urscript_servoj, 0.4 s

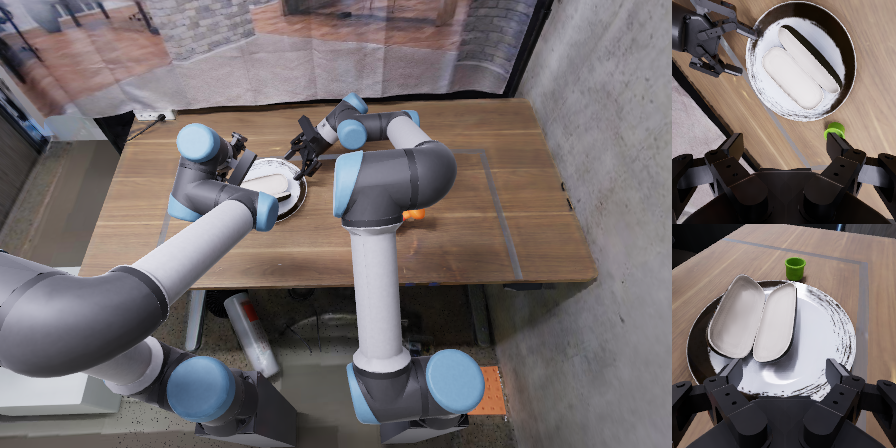R joints -176 -41 72 -102 -42 -115, 675 112 61, -27 73 -63, 94 35 0, 84. L joints -199 -91 124 -153 -79 106, 561 245 225, 52 2 -85, -73 53 -43, 85. Camera -134 -32 1042, 52 1 -86, -3 -100 -2
servoj([-3.0793, -0.7142, 1.2580, -1.7788, -0.7348, -2.0081]) # right
rq_move(2) # right
servoj([-3.4801, -1.5859, 2.1564, -2.6639, -1.3817, 1.8414]) # left
rq_move(0) # left

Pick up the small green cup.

rq_move(1) # right
servoj([-3.2680, -1.2760, 1.8691, -2.3297, -1.5081, 2.4102]) # left
